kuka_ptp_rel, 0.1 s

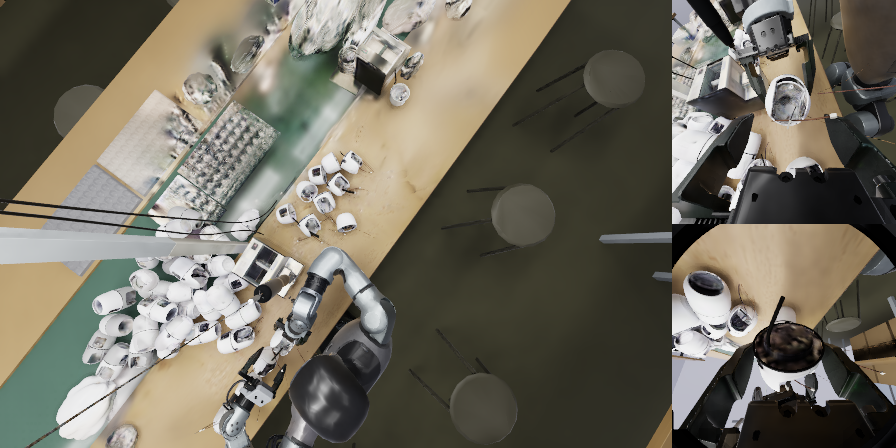R joints -84 -26 50 -31 -88 -73 21, 153 95 144, 0 64 -77, -100 -4 -4, 69. L joints -50 125 -80 -20 -56 -53 -56, 146 156 183, 6 -84 -54, -96 10 -26, 81. Camera 202 -209 997, 5 -7 -100, -79 -61 0

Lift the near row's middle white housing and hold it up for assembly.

R: PTP_REL {A1 -0.24, A2 0.13, A3 0.01, A4 0.19, A5 0.23, A6 -0.11, A7 0.02}
R: GRIP(28.2)
L: PTP_REL {A1 0.03, A2 -0.89, A3 0.24, A4 -2.56, A5 2.91, A6 2.45, A7 4.41}
L: GRIP(81.8)
